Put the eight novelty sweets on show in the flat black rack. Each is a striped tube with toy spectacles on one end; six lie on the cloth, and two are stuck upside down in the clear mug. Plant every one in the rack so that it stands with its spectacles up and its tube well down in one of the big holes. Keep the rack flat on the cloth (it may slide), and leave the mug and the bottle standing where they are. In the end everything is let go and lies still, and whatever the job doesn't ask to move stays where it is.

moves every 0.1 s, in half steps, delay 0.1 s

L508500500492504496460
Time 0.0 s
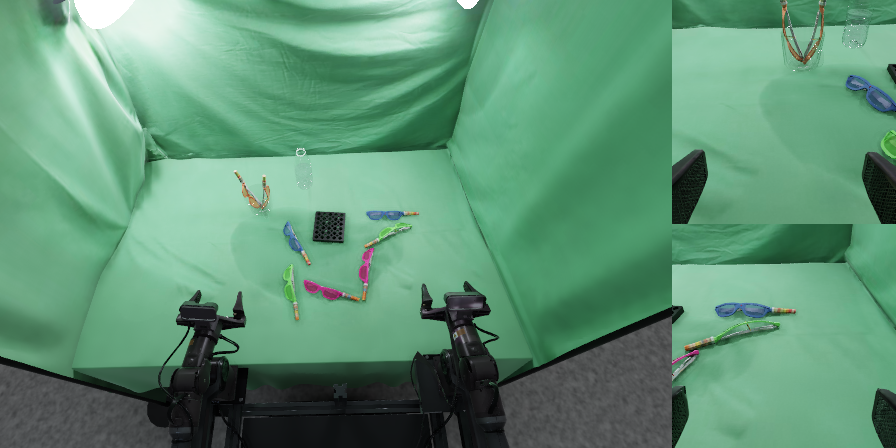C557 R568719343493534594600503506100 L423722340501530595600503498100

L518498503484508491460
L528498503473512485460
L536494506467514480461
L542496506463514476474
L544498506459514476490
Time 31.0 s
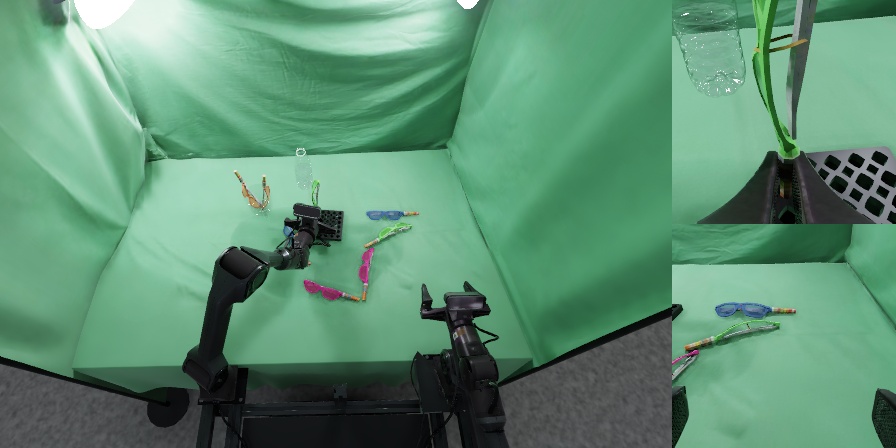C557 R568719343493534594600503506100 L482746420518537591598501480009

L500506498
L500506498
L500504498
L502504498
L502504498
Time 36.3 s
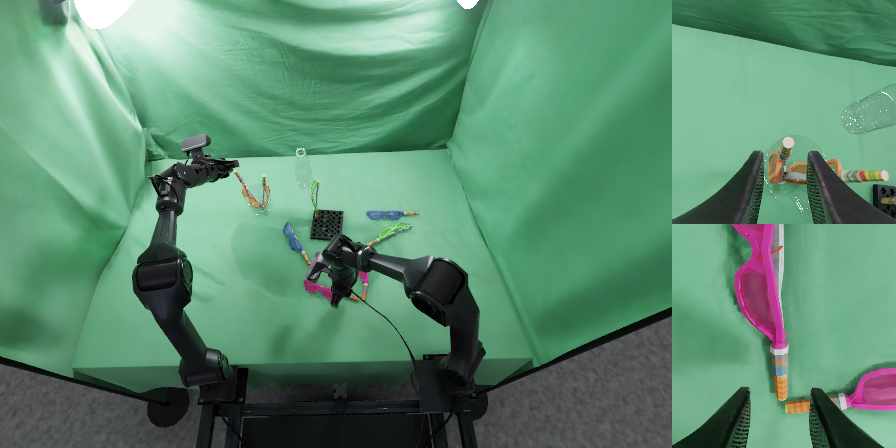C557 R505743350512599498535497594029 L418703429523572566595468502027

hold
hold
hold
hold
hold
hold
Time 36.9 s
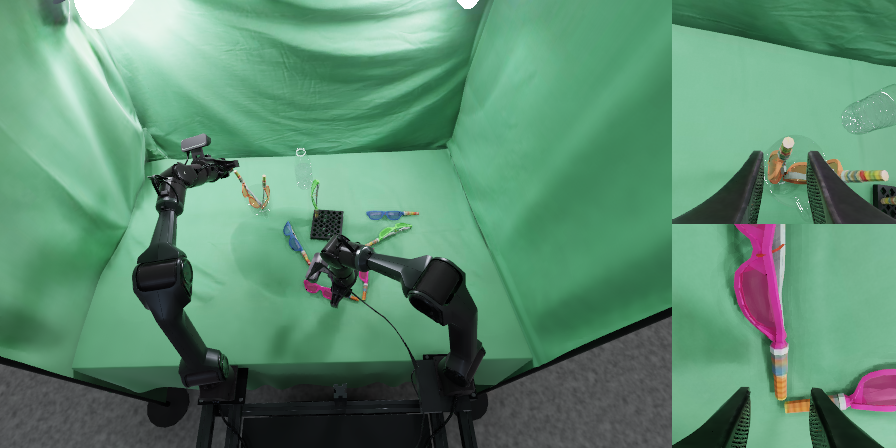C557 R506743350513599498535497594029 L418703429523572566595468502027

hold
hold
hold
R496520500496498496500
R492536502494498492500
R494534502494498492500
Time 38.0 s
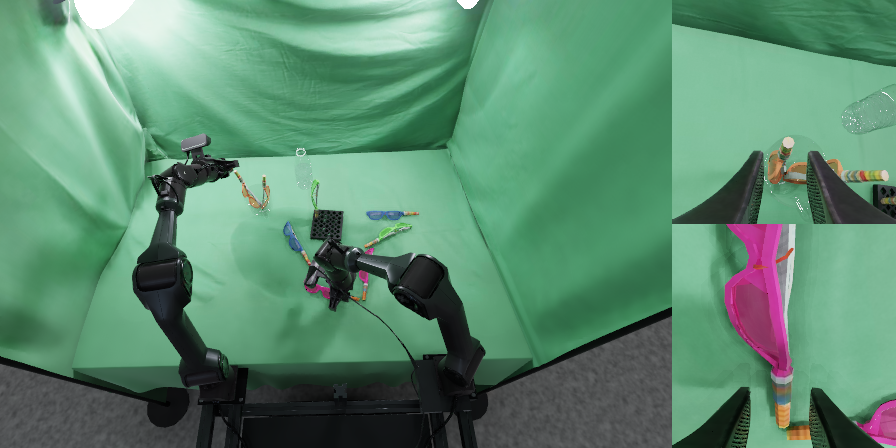C557 R506752350521597493533500594029 L418703429523572566595468502027

R502516500
R504516500498502496500
R504516500
R504518500496502496500
R504512500
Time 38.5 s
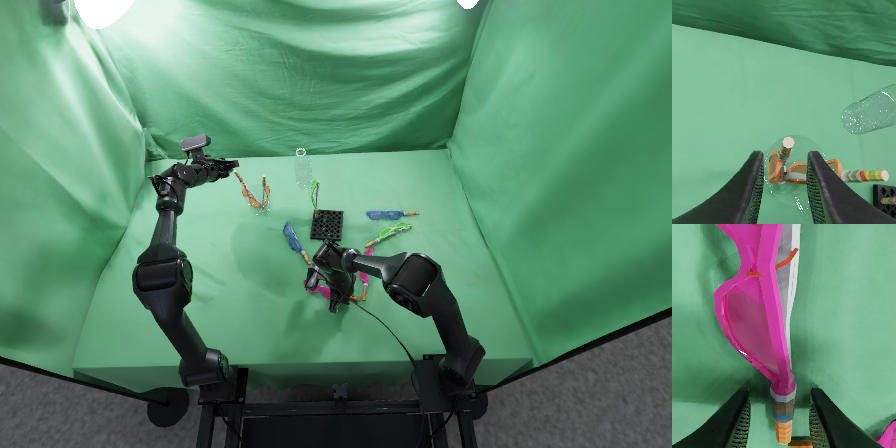C557 R506755350524597491533500594029 L418703429523572566595468502027

R502506502
R502506500
R502506500
R502506500
R502506500
R500506500
R500504500
R500504500
R500504500
R500504500
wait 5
R502502498500500500471
R502500498500500500471
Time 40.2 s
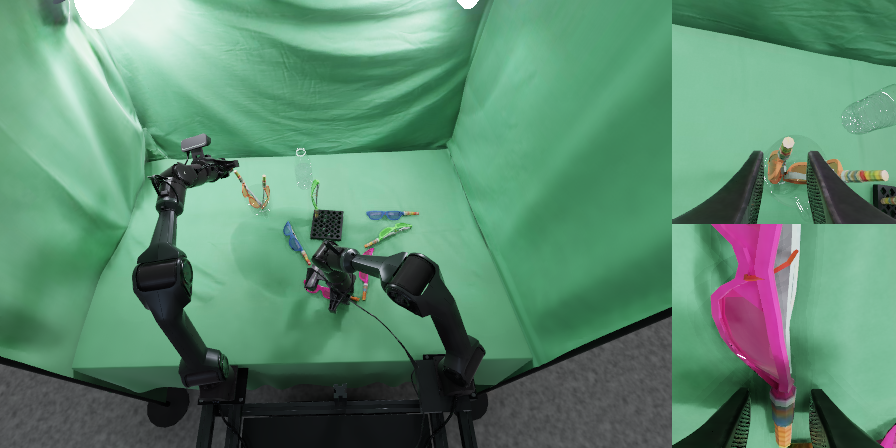C557 R506755350525596491533500594015 L418703429523572566595468502027

R502500496500500500485
R502500496500500500491
R500494498500504508491
R498488498499510518491
R494480502501516532491
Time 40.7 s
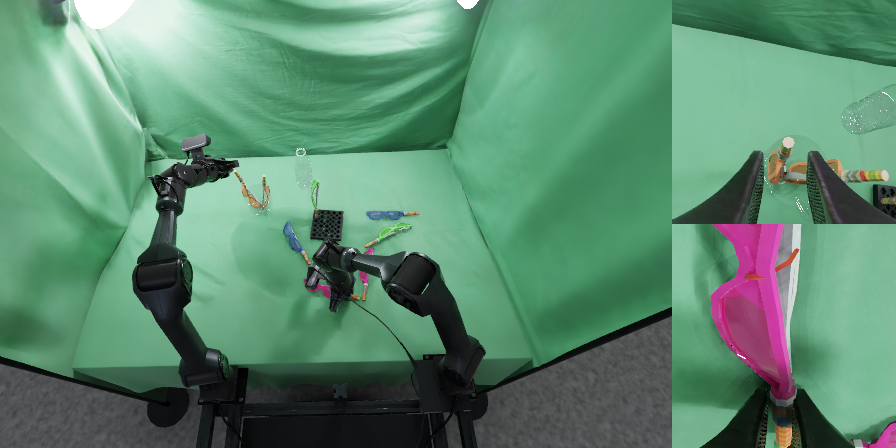C557 R507755350522597491534501594009 L418703429523572566595468502027

R490474508502522542491
R483470513504524546491
R479466519508526546491
R475462527512526547491
R475458533516528547491
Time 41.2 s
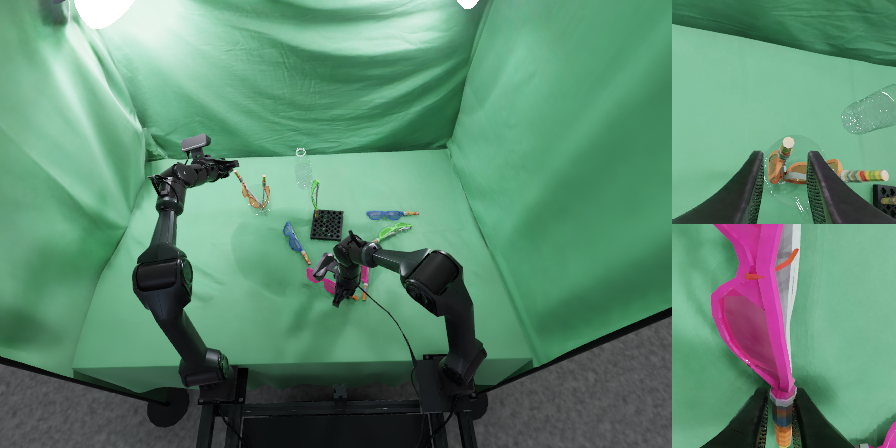C557 R505753352494599490548512587009 L418703429523572566595468502027

R474456537518528545491
R476456541520528545491
R474456545524530543491
R474454547526530541491
R474452553530530537491
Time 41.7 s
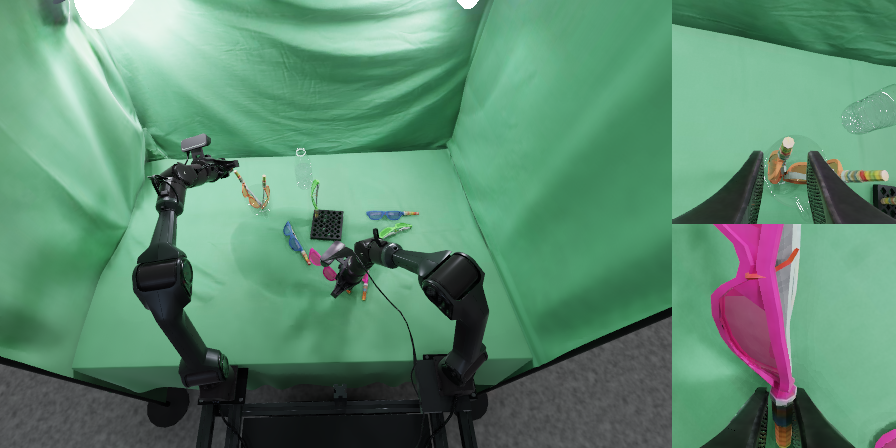C557 R501749359467594504561517578009 L418703429523572566595468502027

R473452557532530535491
R473452561537532530491
R473450565539534528491
R471448569541534524491
R469448569541532520491
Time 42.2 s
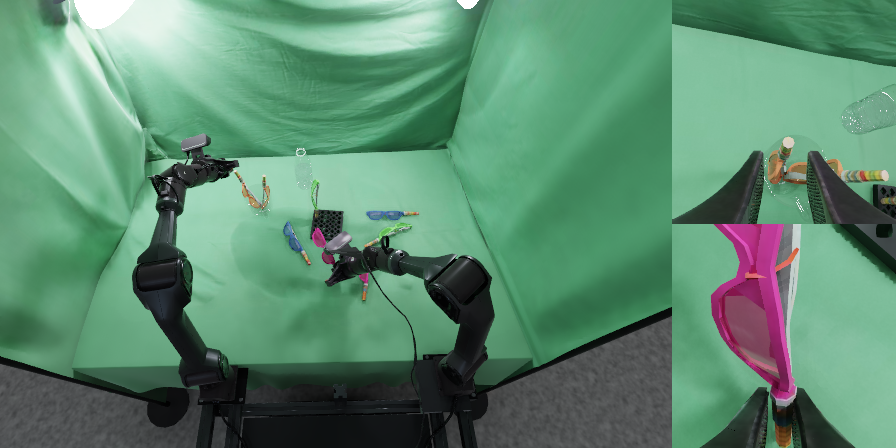C557 R496744372455582536575513564009 L418703429523572566595468502027

R467450571541534516491
R469456573540536512491
R466456579538538508491
R462448586540538506491
R460448588536536506491
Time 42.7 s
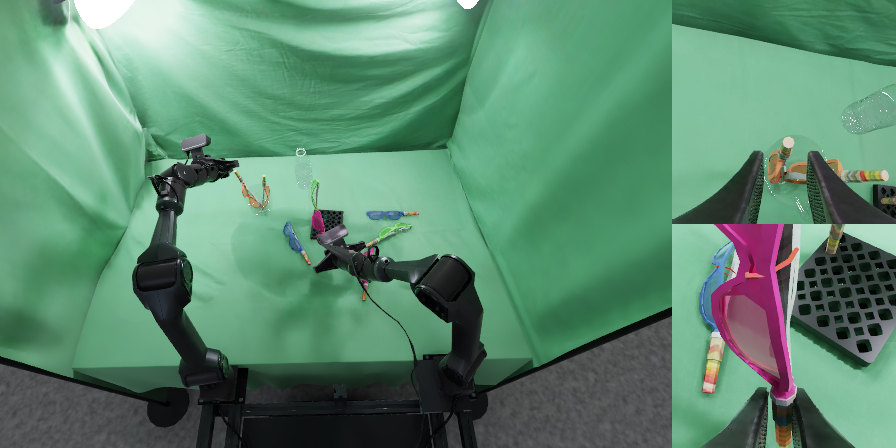C557 R491742386466568565589501546009 L418703429523572566595468502027

R462452582530530507491
R467458571524524507491
R474460553518518507491
R476464541514510507491
R476466535510506508491
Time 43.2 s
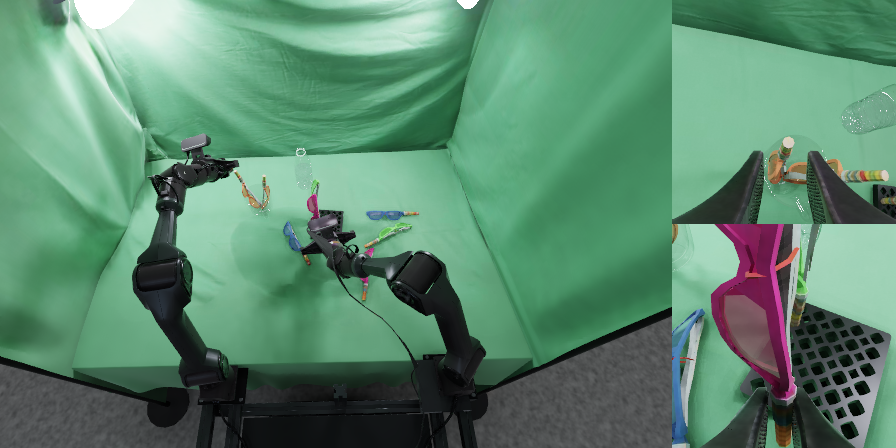C557 R487741397476561576595497533009 L418703429523572566595468502027

R479468533510504508491
R481468529508502508491
R483466527508502508491
R487466527508502508491
R487466525508502508491
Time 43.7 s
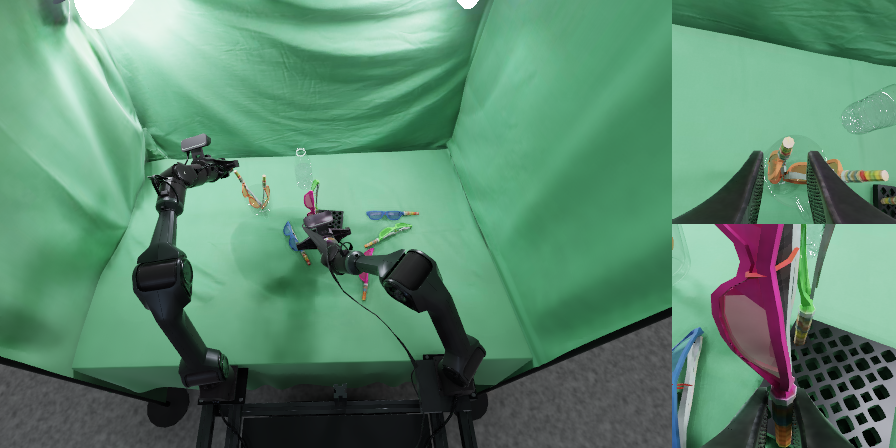C557 R484742401476559577595498531009 L418703429523572566595468502027

R487466525508504508491
R487464523508502508491
R491462518508502508491
R493462514508502506491
R493462512506500506491
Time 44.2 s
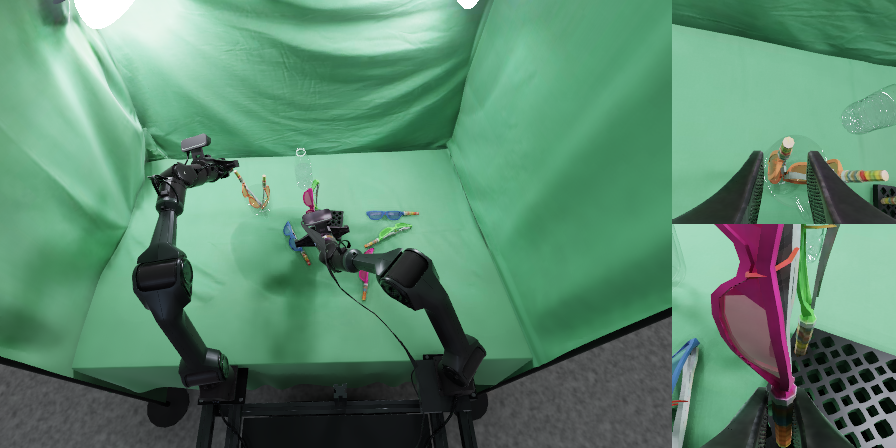C557 R483743403476559578595498530009 L418703429523572566595468502027

R493462512508500506491
R491460512506500506491
R494464508506500506491
R494470506506500504491
R498482502
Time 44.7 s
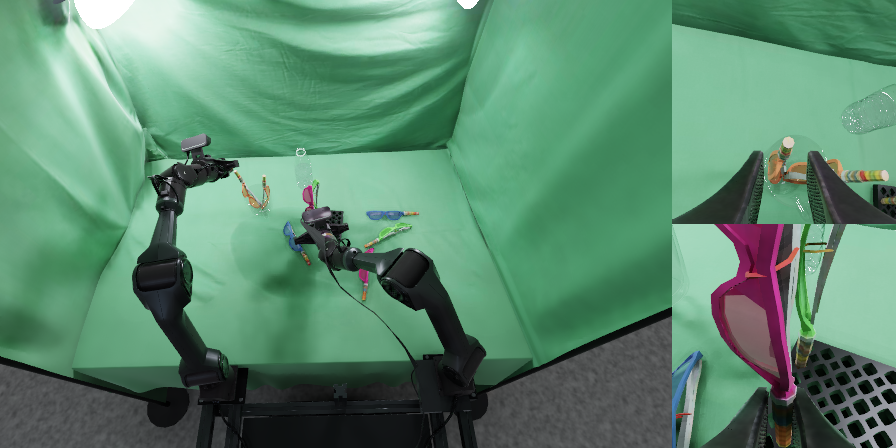C557 R483739405475556579595500530009 L418703429523572566595468502027

R500492502
hold
hold
hold
hold
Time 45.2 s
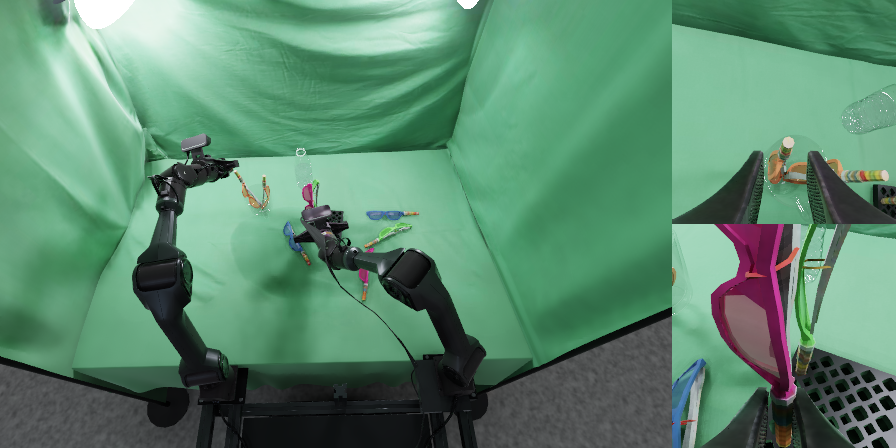C557 R483738405475556579595500530009 L418703429523572566595468502027

R495508516500502502491
R491516532500504502491
R490530538
R494548534498504498491
R497554520494504496491
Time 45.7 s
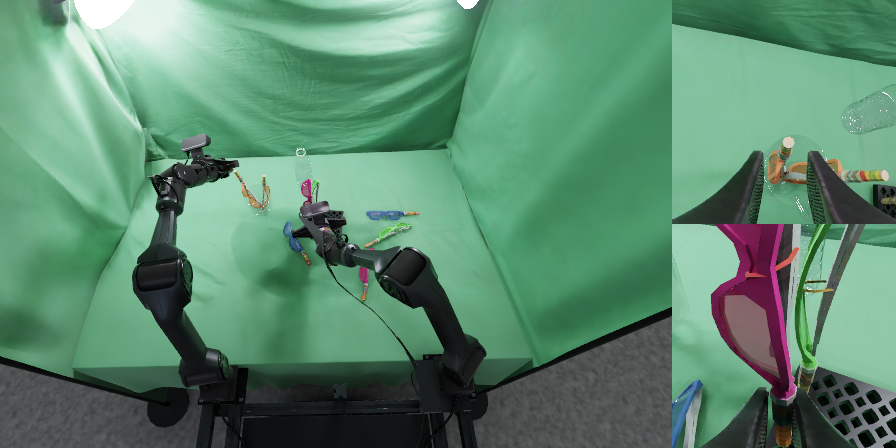C557 R481740410476554581596501528009 L418703429523572566595468502027

R498552510494502496491
R492538502
R486530497496498498491
R496522498
R508518498496502498491
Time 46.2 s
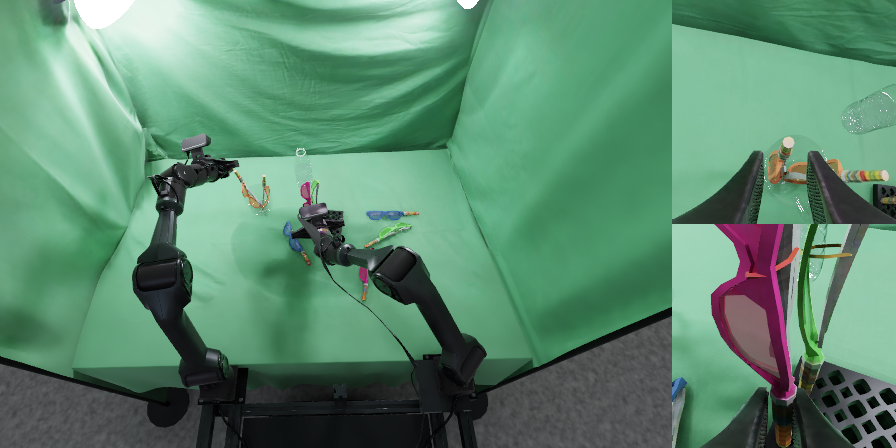C557 R480745412477555580596500528009 L418703429523572566595468502027

R516518499
R524518501496504496491
R514518499496502498491
R502516496
R496514496
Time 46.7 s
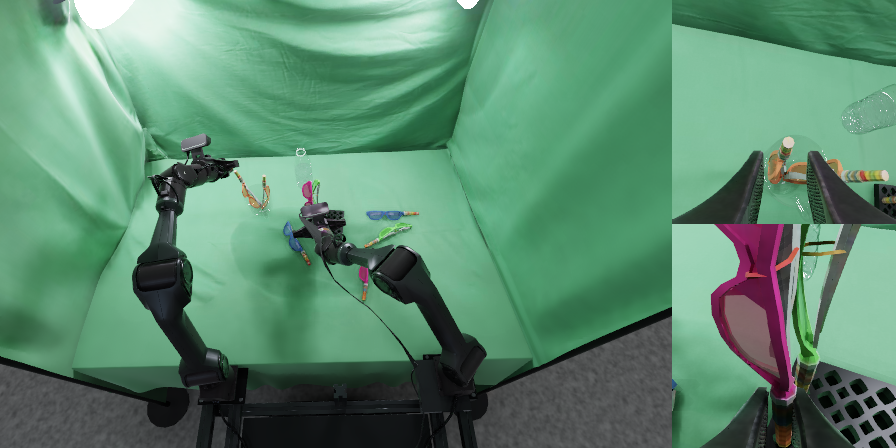C557 R481745413478555580596499527009 L418703429523572566595468502027

R494514498
R494514498498500500491
R496514498
R498514494512500505491
R498514490528500507491
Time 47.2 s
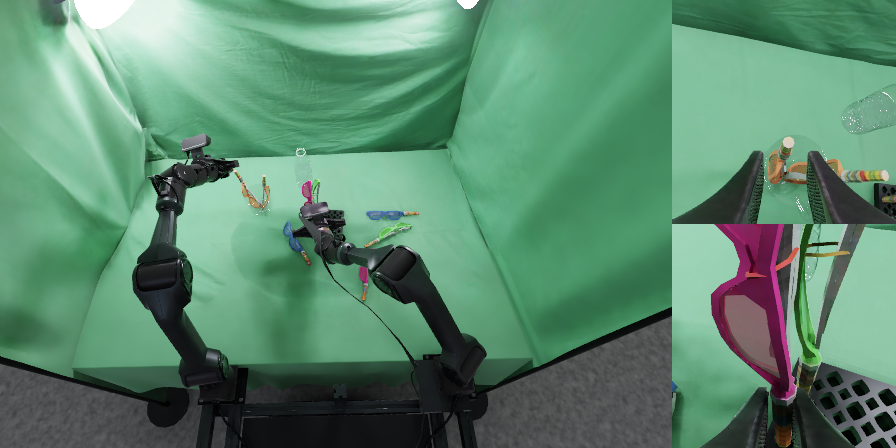C557 R481745414478554581597500526009 L418703429523572566595468502027

R501518484534500510491
R499526478534498508491
R497526480518496503491
R499526484504496500491
R499526488490498496491
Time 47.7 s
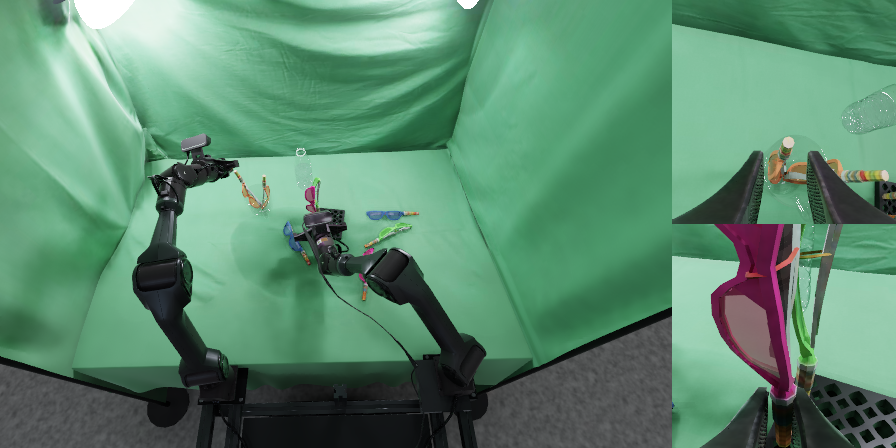C557 R482744413476534591597501526009 L418703429523572566595468502027

R500524492484498493491
R500526492484498493491
R498526490486498495491
R496524490490498496491
R498524490490498496491
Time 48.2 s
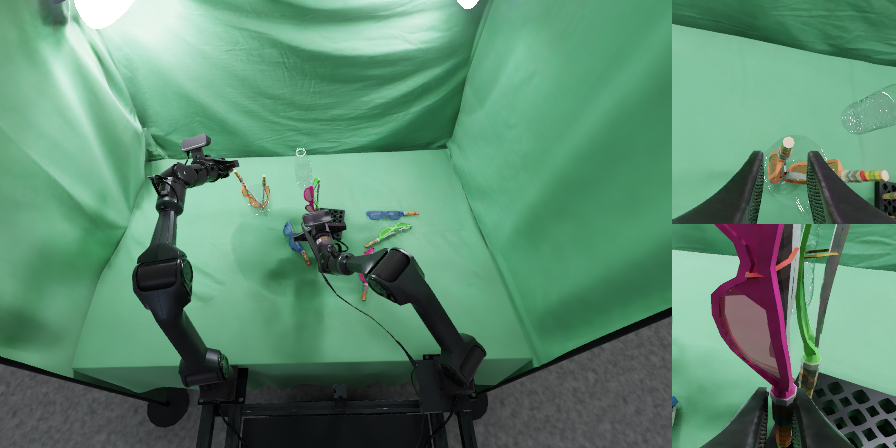C557 R481744413476537590597500526009 L418703429523572566595468502027

R498526490490498498491
R498524490492498498491
R498522490494498498491
R500520492494500498491
R502518494
R502516494
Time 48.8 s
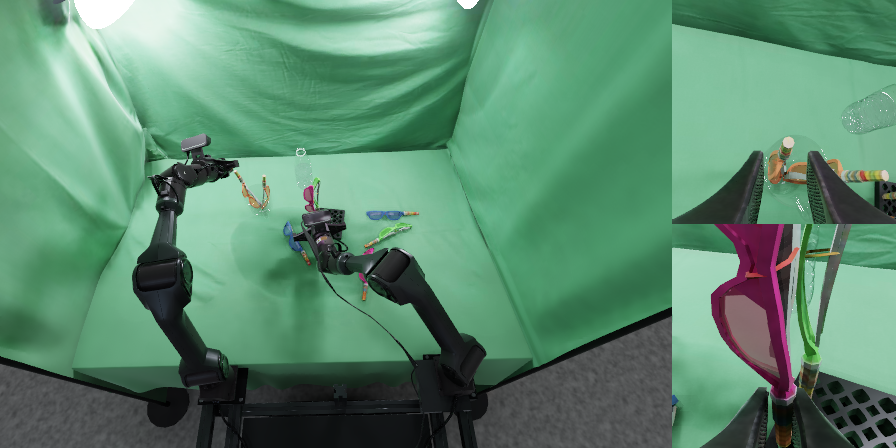C557 R481744413476538589597500526009 L418703429523572566595468502027

R502516496
R502516496
R502514496
R502514496
R502512496
R502512496
R502512496
R500510496
R502510496
R500510496
R500510498
R500508498
R500508498
R500508498
R500508498
R500508498
R500508498
R500506498
R500508498
R500506498
R500506498
R500494500500500502491
R498480504502500504491
R498470506504500506491
R500462506504500506491
R500452506506500508491
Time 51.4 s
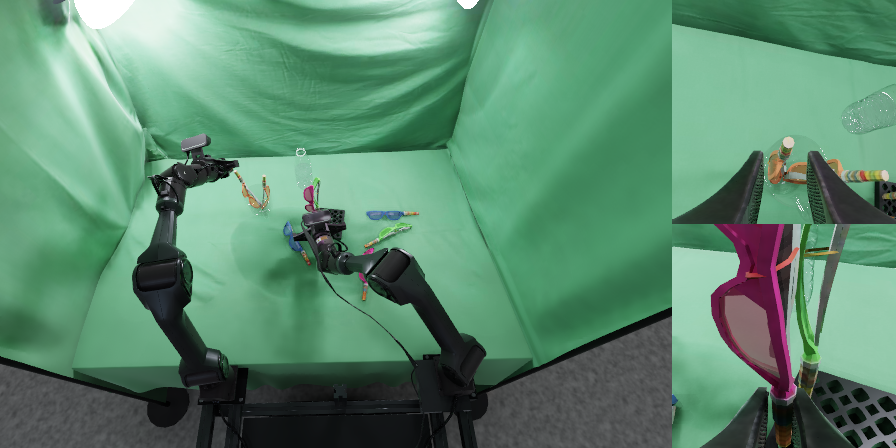C557 R481745413476539589597500526009 L418703429523572566595468502028

R500442506508500508491
R500432504510500508491
R502420506512502511491
R504414498514500511491
R504410494516500509491
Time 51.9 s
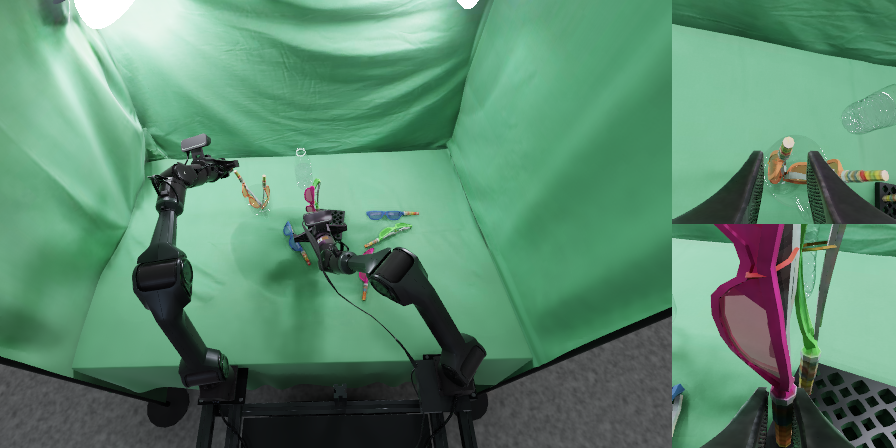C557 R482745410475544586596502527009 L418703429523572566595468502028

R508416490506500502491
R510422490496502496491
R504422490492500496491
R500422490492498498491
R494422496496496500491
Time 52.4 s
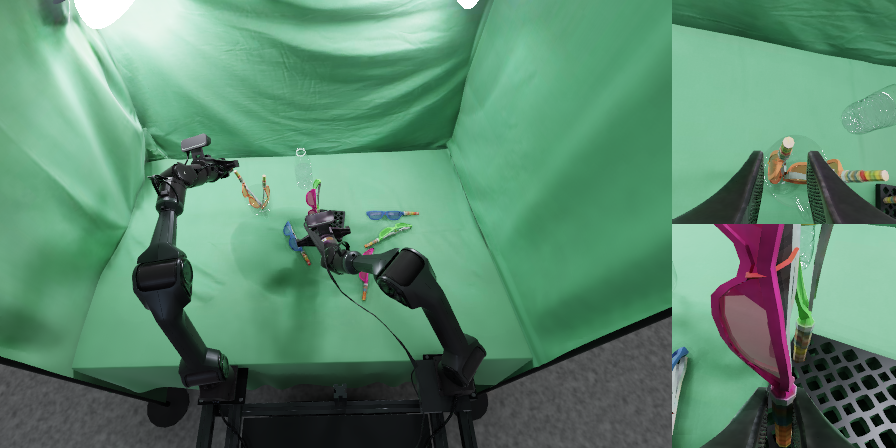C557 R484744404476557579596500529009 L418703429523572566595468502028

R494426510506498502491
R495430524514502505491
R494432534518506509491
R494436538518506509491
R492440540518508509491
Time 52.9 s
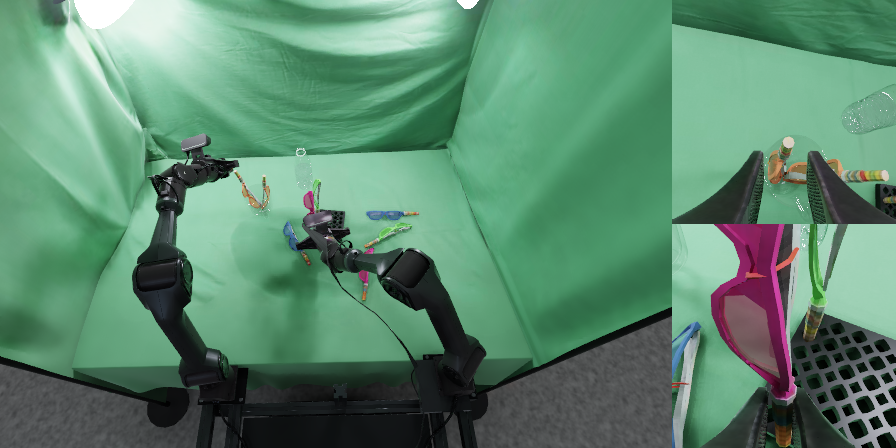C557 R483745402475562575595499532009 L418703429523572566595468502028

R494440536518506507491
R497438532516506507491
R499438530516506507491
R499438530516506507491
R501438530516506507491
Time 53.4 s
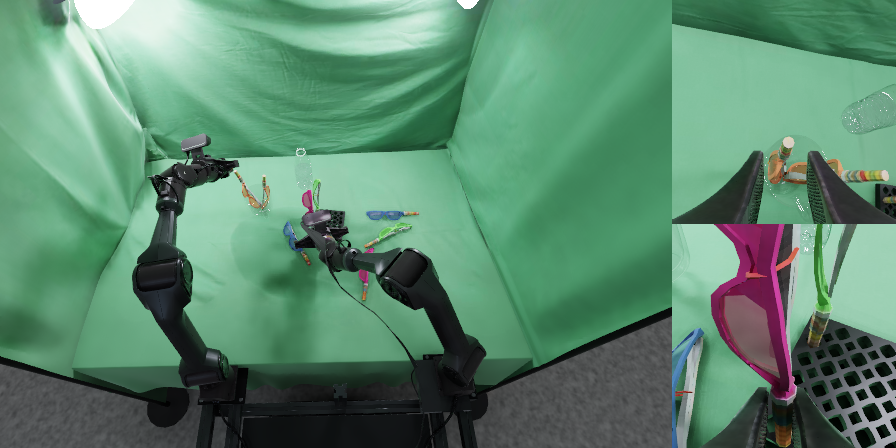C557 R482745403475561575595500532009 L418703429523572566595468502028

R501438530518506507491
R503442526516506507491
R505448524514506505491
R505458518510504504491
R504474510508502502491
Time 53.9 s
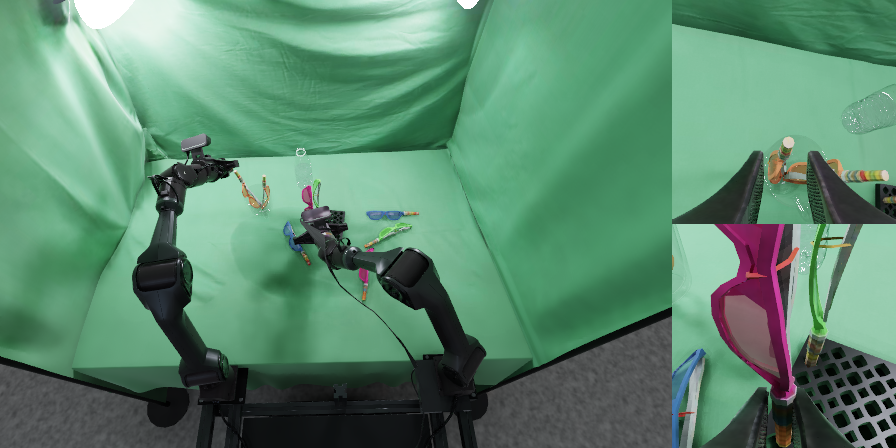C557 R482739406475557578595501530009 L418703429523572566595468502028

R502488504
hold
hold
R498502496
R500504498
R498504498
R498502498
hold
R500504498
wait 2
R499514514498502500491
R499526530498506500491
R496538536498506498491
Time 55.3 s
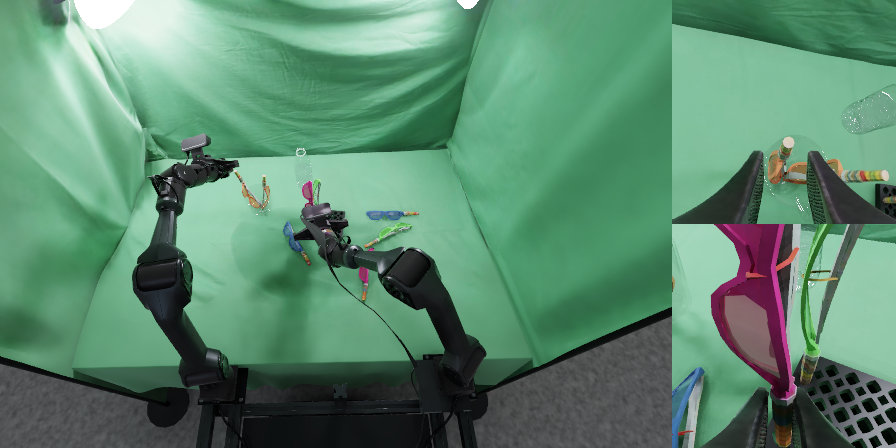C557 R482738408475555580596501529009 L418703429523572566595468502028

R500544534498506498491
R503544524496504496491
R503540516496504496491
R496528510
R488522503498500500491
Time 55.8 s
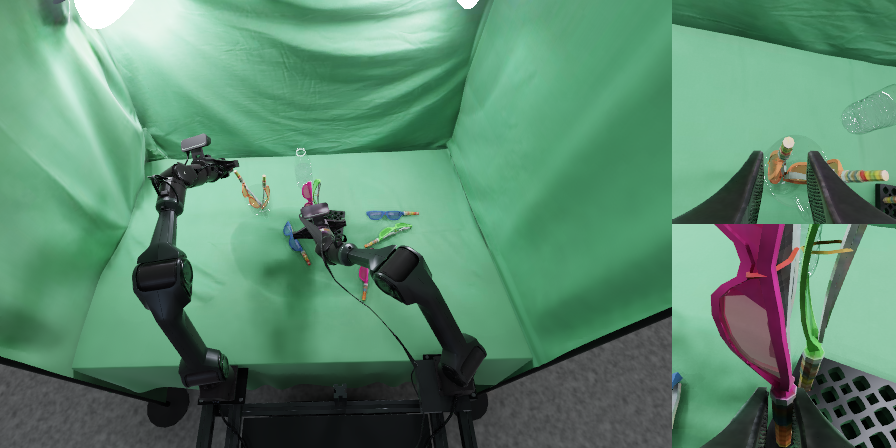C557 R481745412478556580596499527009 L418703429523572566595468502028

R500522502
R510520502496502498491
R518520503
R524520503494504496491
R516520501494502498491
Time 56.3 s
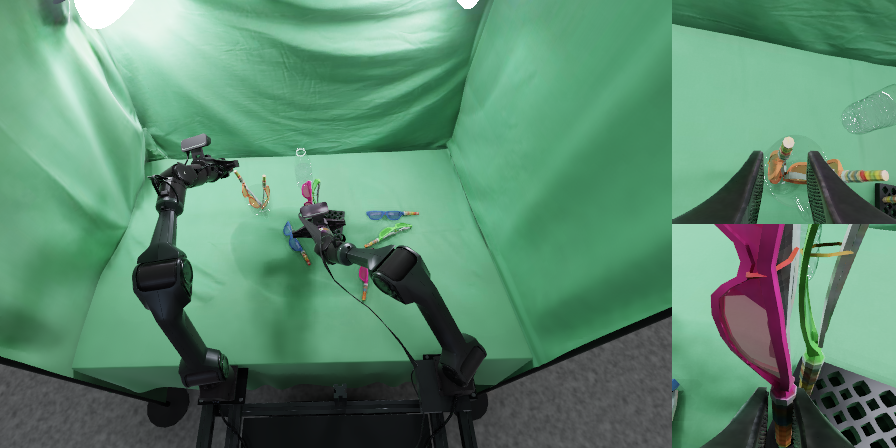C557 R482745413479556580596499526009 L418703429523572566595468502028

R502518498
R496516500498500500491
R496514500
R494510502
R496510504
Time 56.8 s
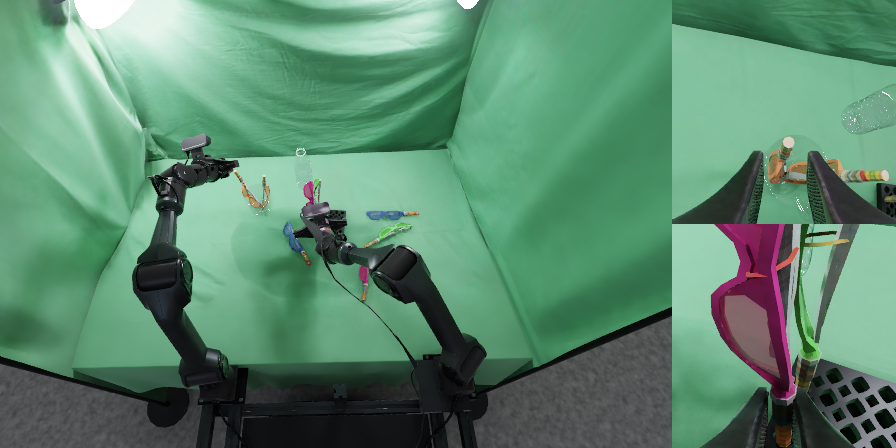C557 R482746413479556580597499526009 L418703429523572566595468502028

R496510500514500505491
R498510496528500507491
R502514492536500512491
R499516486536498510491
R499512488522498507491
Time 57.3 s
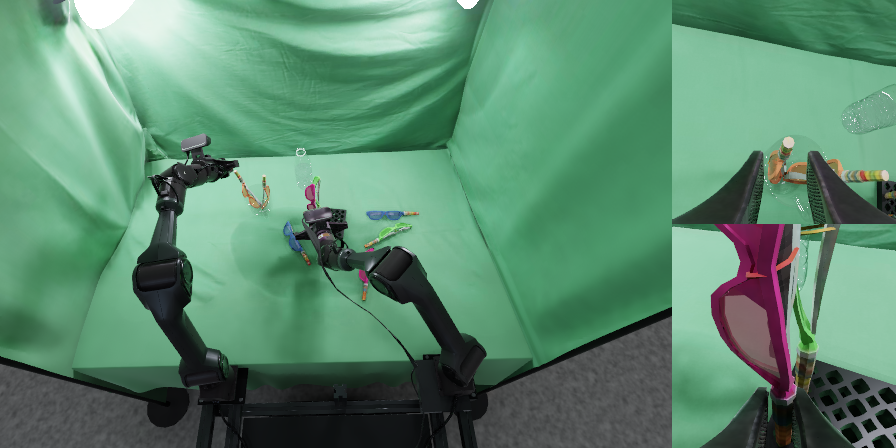C557 R483747413478541588597499525009 L418703429523572566595468502028

R498508494508498502491
R498504498496500498491
R500506500488500495491
R498506500490500496491
R498504498492500498491
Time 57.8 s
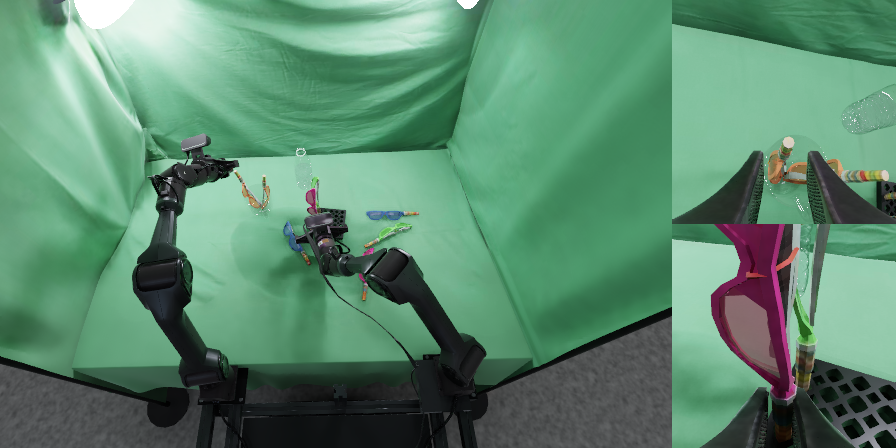C557 R483748412477540589597499525009 L418703429523572566595468502028

R498504498
R498504498
R498504500
R498504500
R498504498
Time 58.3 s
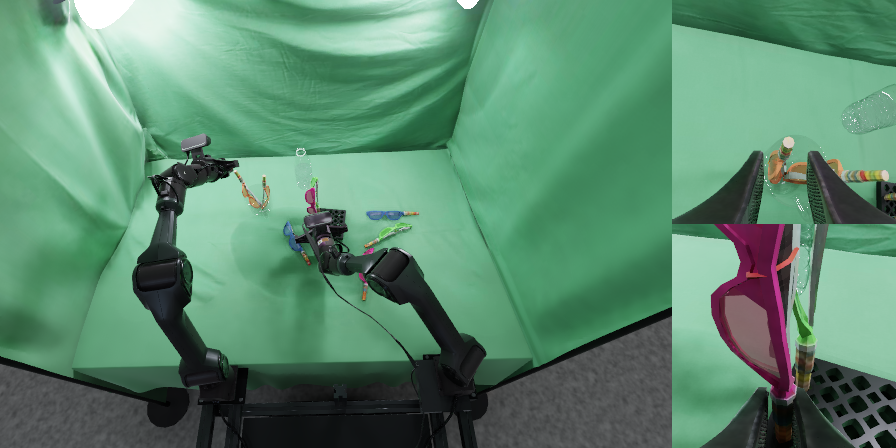C557 R482748412477541588597499525009 L418703429523572566595468502028

R498504498
hold
R500502500498498500519 L508516504506498504500
R500502500498498500519 L516534509510498506500
R503498484498498498515 L519548525510498508500
R509490470498496496500 L526548537508502506500
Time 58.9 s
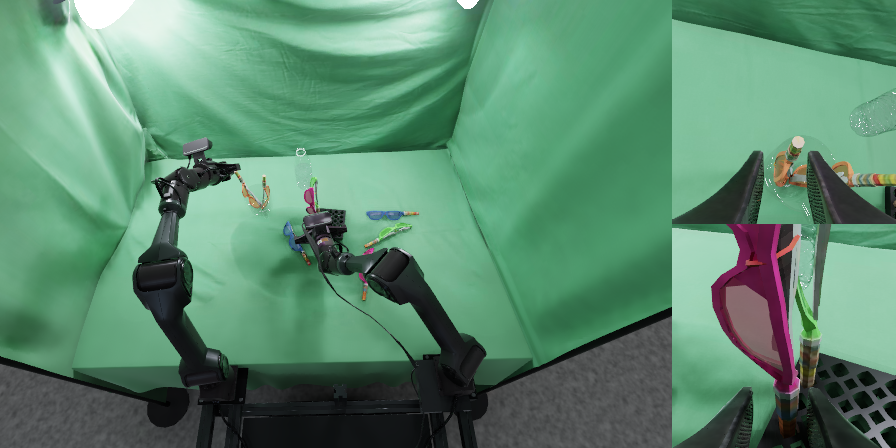C557 R482748411477543587596499526027 L419709431519570568596472503028

R516482449498494494500 L524534537506504502500
R519480431496492492500 L519530531
R517470431494494508500 L513512521
R517460441493500524500 L509496514
R518450451490504540500 L508488510
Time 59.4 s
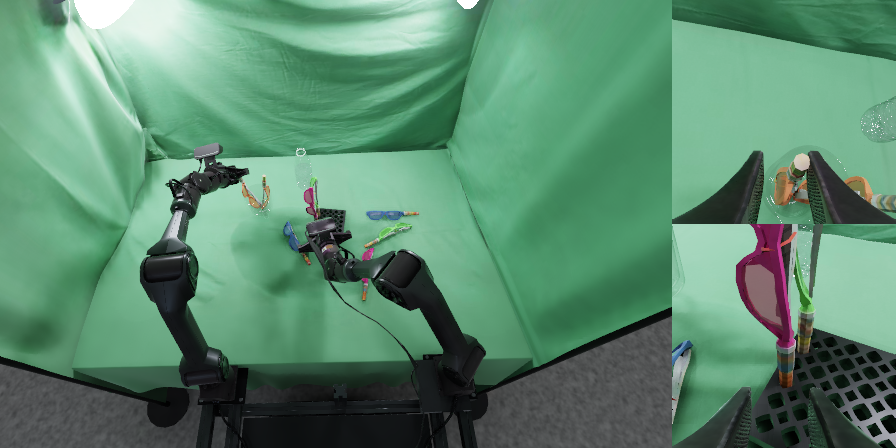C557 R486743401473546585596502529027 L421716434519571568596472502028

R518446455490506546500 L508488508
R516444457490506548500 L508490508
R516446459490506548500 L508492508
R516446461490504548500 L508492506
R516446463488504546500 L506496504
